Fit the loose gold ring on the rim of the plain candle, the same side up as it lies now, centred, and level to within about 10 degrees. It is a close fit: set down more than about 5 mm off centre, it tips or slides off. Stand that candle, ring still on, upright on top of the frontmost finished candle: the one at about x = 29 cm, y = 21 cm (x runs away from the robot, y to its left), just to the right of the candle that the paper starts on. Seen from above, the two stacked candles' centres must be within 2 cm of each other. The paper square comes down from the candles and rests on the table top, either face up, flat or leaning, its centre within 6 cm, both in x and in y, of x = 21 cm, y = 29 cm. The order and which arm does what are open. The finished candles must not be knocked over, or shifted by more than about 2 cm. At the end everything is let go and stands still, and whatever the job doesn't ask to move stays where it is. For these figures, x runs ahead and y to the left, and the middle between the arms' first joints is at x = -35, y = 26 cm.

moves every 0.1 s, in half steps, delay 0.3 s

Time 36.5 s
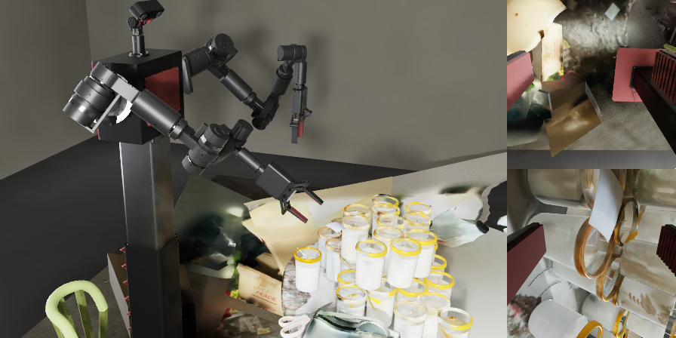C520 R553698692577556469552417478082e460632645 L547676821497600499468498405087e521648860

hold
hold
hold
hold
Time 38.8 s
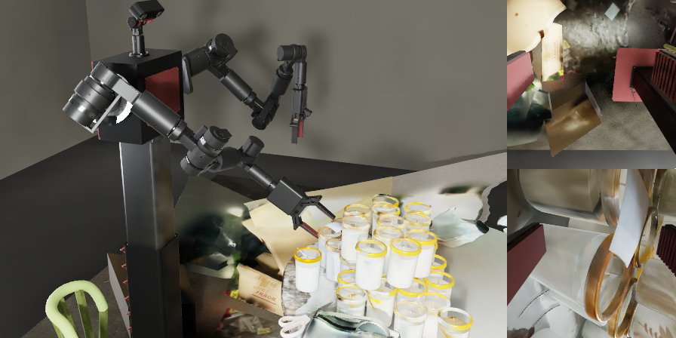C520 R563711689578555470552417481082e458634648 L547676821497600499468498405087e521648860

R504506499
R504506499
R504504499
R504504499
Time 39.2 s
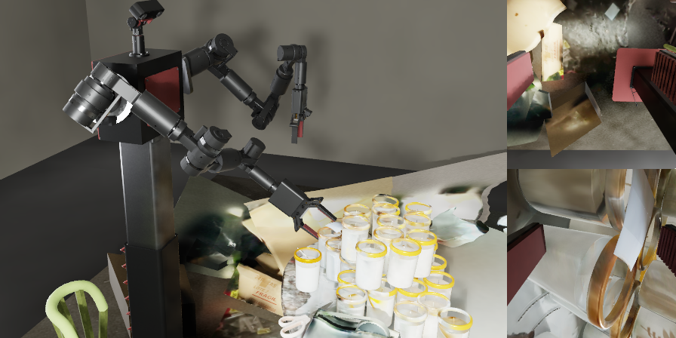C520 R564712689578555470552417481082e458634649 L547676821497600499468498405087e521648860

R502504499
R502504499
R502504499
R504504499
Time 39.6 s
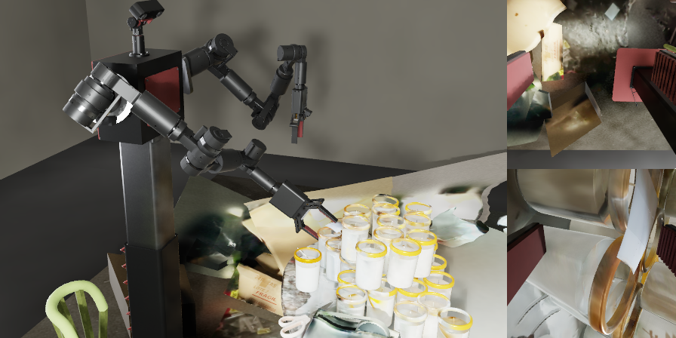C520 R565713688578555470552417481082e458635649 L547676821497600499468498405087e521648860

R504504499
R502504499
R502504499
R504504499
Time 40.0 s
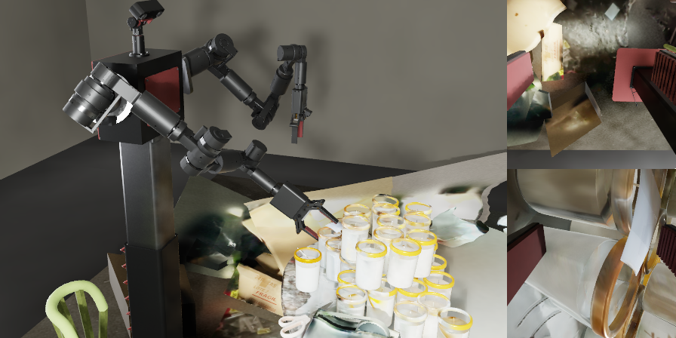C520 R566714688578555470552417481082e458635650 L547676821497600499468498405087e521648860

R504504499
hold
hold
hold
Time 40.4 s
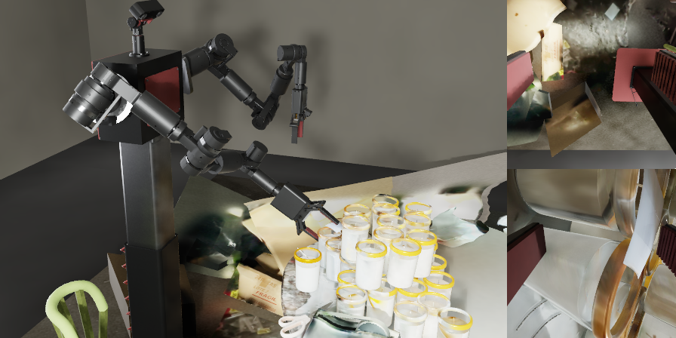C520 R566714688578555470552417481082e458635650 L547676821497600499468498405087e521648860

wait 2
R500502500
R500504500
R499504498
R500504500
R500504500
R500504500
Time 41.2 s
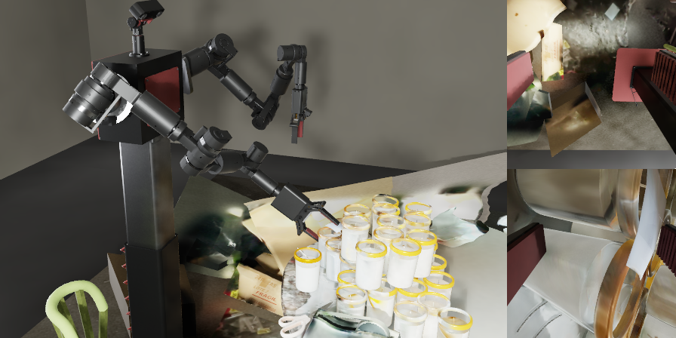C520 R566715688578555470551417480082e457635650 L547676821497600499468498405087e521648860

R500506500
R500506500
R498506501
hold
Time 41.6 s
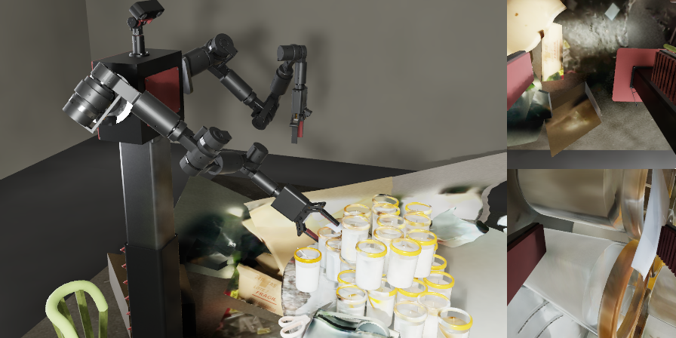C520 R566716688578555470551417480082e457635651 L547676821497600499468498405087e521648860

R500504500
R499504498
R500506500
R500506500
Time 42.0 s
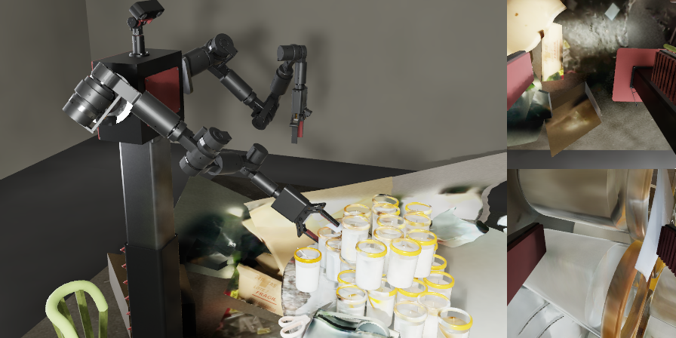C520 R567716688578555470551416481082e457635651 L547676821497600499468498405087e521648860

R500500500
R500500500
hold
hold
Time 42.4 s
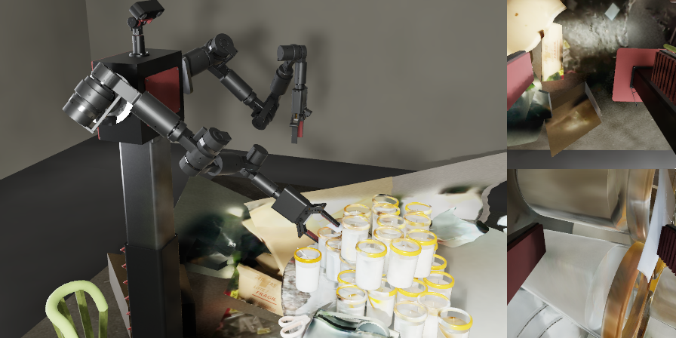C520 R567717687579554470551416481083e457636651 L547676821497600499468498405087e521648860

R493502505
R488502509
R487502509
R485502512
R485492510499498498500
R487482511498496494500
R494478507496494491494
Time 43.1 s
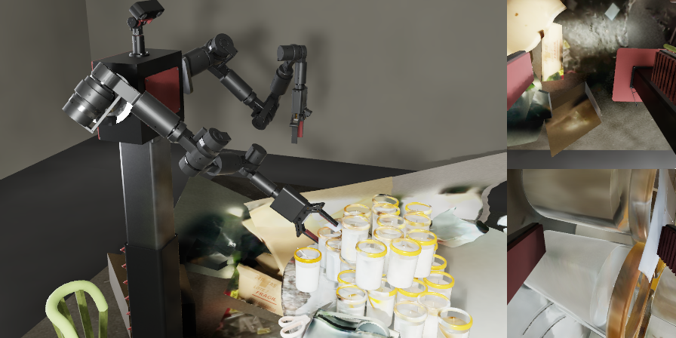C520 R565717689578554470551416480083e456636652 L547676821497600499468498405087e521648860

R497476503497492486494
R499478503497490486485
R500482504495490487489
R501482502495490487483
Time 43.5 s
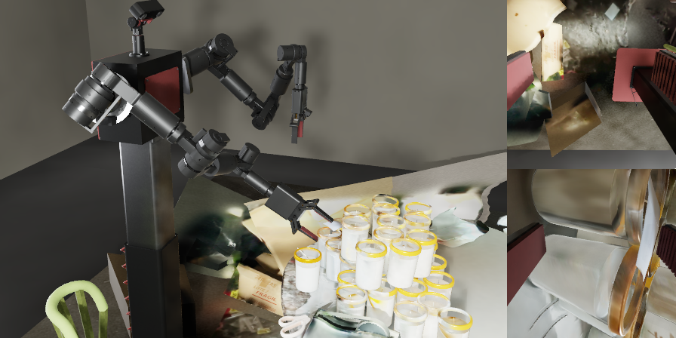C520 R562714692582551473548414482080e456637650 L547676821497600499468498405087e521648860

R499482503495490487491
R501482504495490487485
R503484503495490487492
R504490500496494491490
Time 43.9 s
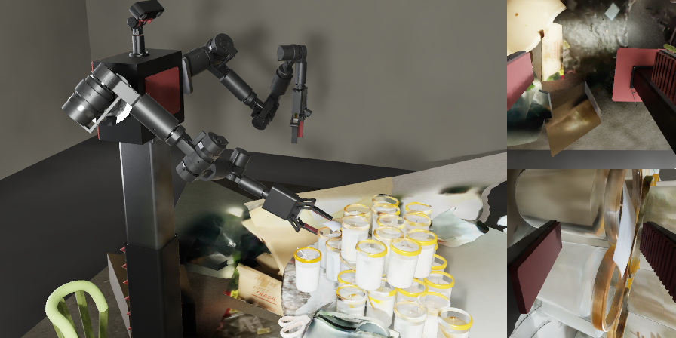C520 R562710693588542477540409488058e455638646 L547676821497600499468498405087e521648860

R504496499496496495500
R504498500
R504500500499498498500
R506498498500498496500
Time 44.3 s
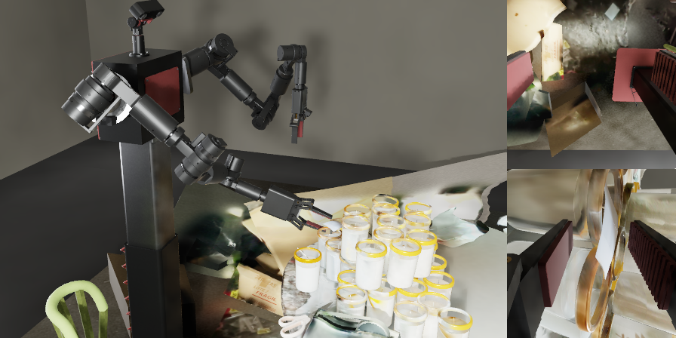C520 R563707693592534481533406492044e454639643 L547676821497600499468498405087e521648860

R504498499
hold
hold
hold
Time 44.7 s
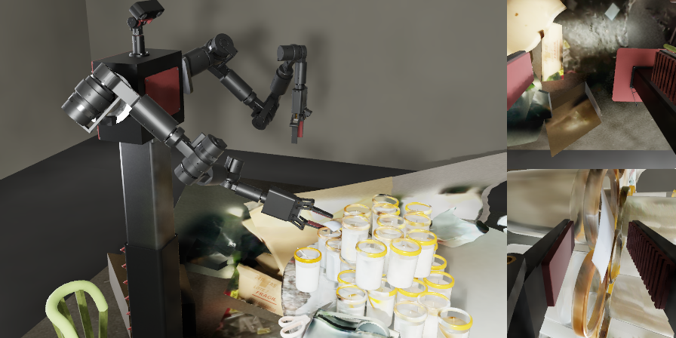C520 R564706693593532482531405493042e454639643 L547676821497600499468498405087e521648860

hold
R499498498500500500468
R497494497500500500468
R496492495498500501480
R497492497
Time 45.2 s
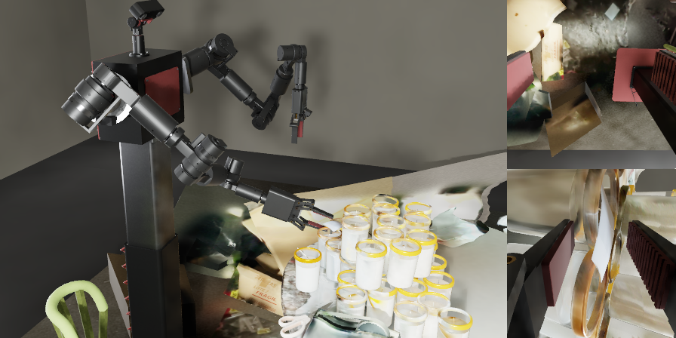C520 R564706693593532482531405493037e454639643 L547676821497600499468498405087e521648860

R499496498
hold
hold
hold
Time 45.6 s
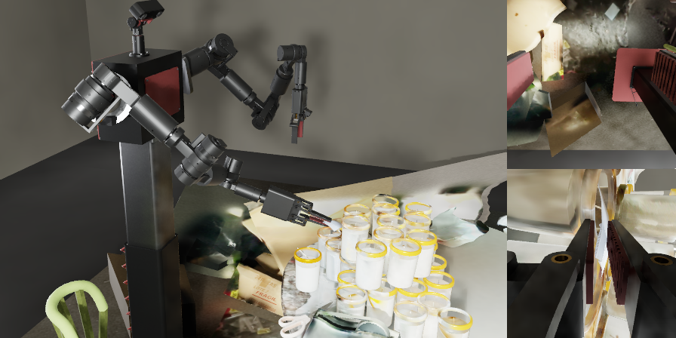C520 R563705692593532482531405494011e454639642 L547676821497600499468498405087e521648860

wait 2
R487486505
R473472508501498502500
R473480515503496501500
R479494517503496501500
R480500516501496504500
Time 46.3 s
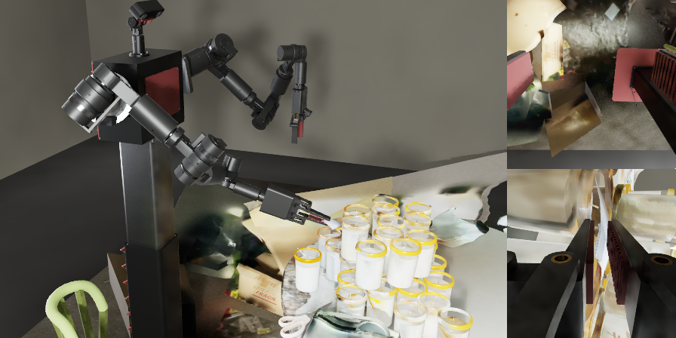C520 R562703693593532482531405494011e454639641 L547676821497600499468498405087e521648860

R482500515
R483500513501496502500
R485500512
R487502511499498503500
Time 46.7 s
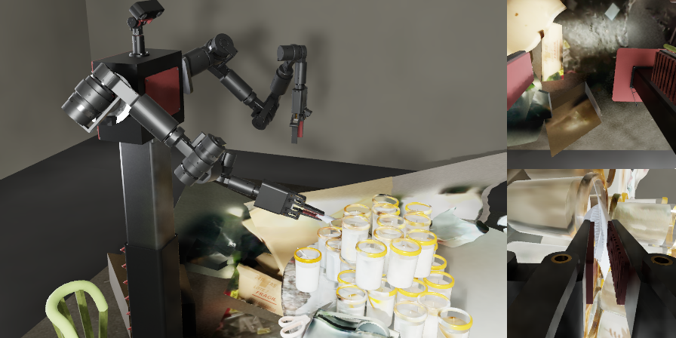C520 R557701696593533485533406494011e455638638 L547676821497600499468498405087e521648860

R489500511499498503500
R488500509
R490500508501498502500
R492502507
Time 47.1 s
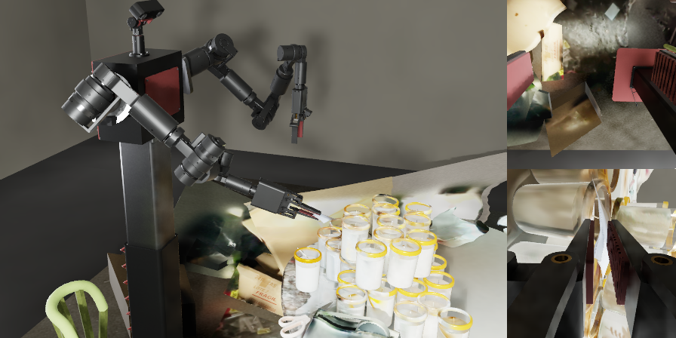C520 R555701698593534487534406495011e455638638 L547676821497600499468498405087e521648860

R492500507
R492500507501498502500
R494500507
R495500504
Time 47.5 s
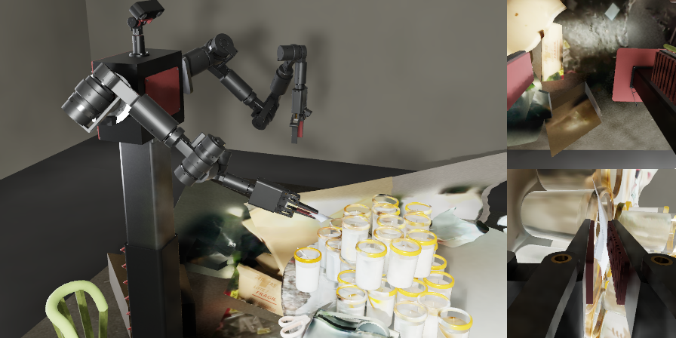C520 R553701700593535488535406495011e455638638 L547676821497600499468498405087e521648860

R494502502
R495502504
R495500504500498500500
R495500504
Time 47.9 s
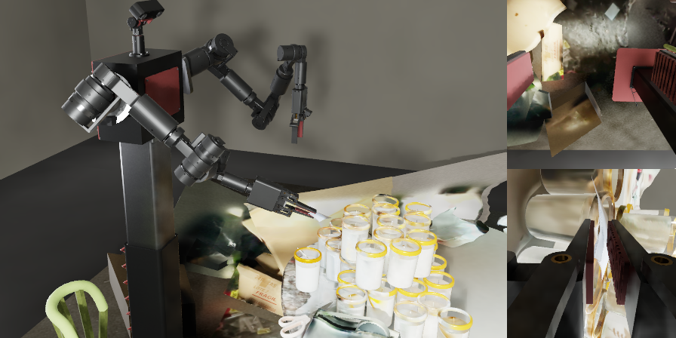C520 R551701701593536489536407495011e455638638 L547676821497600499468498405087e521648860

R497500503
R497500503
R497502503501498502500
R495502504
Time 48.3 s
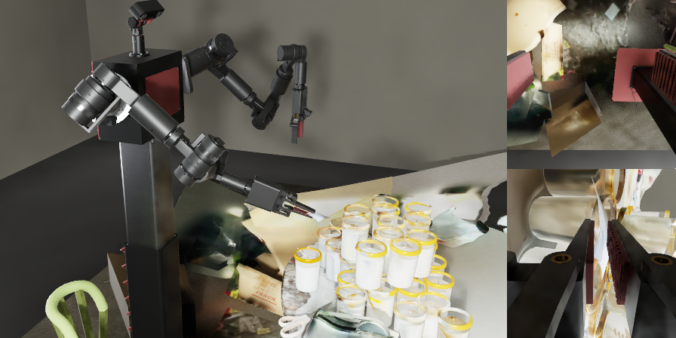C520 R550701702593536490536407495011e455638638 L547676821497600499468498405087e521648860

R495500504
R497500503
R497500503
R495500504
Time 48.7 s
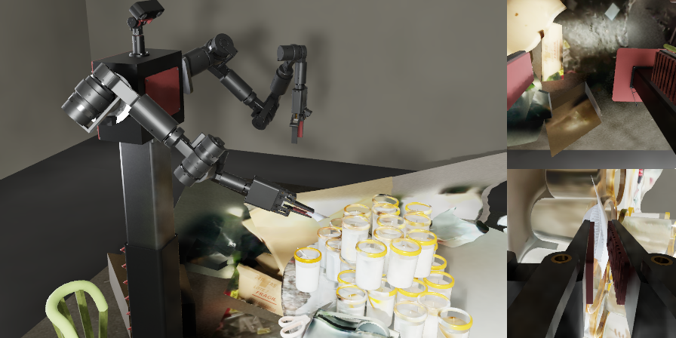C520 R550701703592537491537407495011e455638637 L547676821497600499468498405087e521648860

R496500501
hold
hold
hold
hold
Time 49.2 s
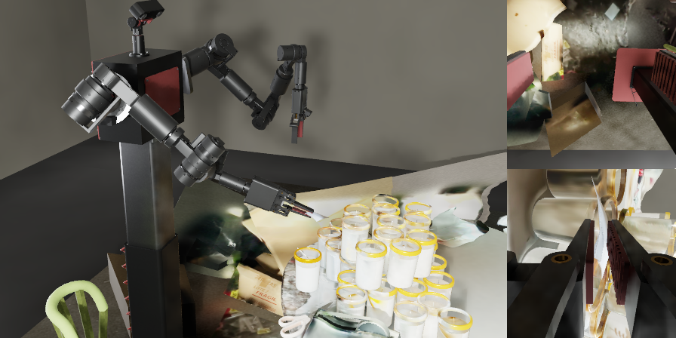C520 R549701703592537490537407495011e455638637 L547676821497600499468498405087e521648860

R502512499
R504524500501498502500
R506530500
R506528498
R504524499499500503500
R504526500
